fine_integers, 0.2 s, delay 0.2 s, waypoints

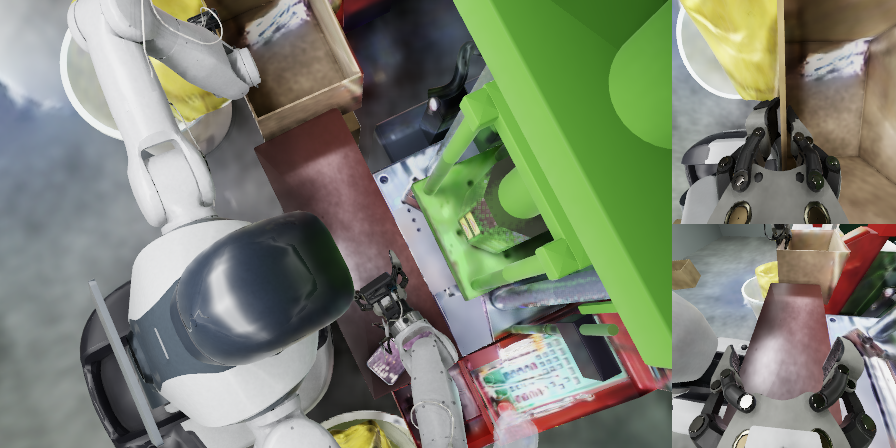R 263 5 244, -14 96 -26, 99 14 0, 120. L 188 599 186, 5 55 -83, 100 -3 4, 5. Camera 149 -91 1691, 7 14 -99, 90 -43 0
26261,481,24365,-12801,-14774,-9837,11996,18847,59892,18600,-19231,-18887,-6131,548

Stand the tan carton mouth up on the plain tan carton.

26272,472,24345,-12827,-14745,-9813,12060,18838,59528,12612,-19035,-18728,-6189,0
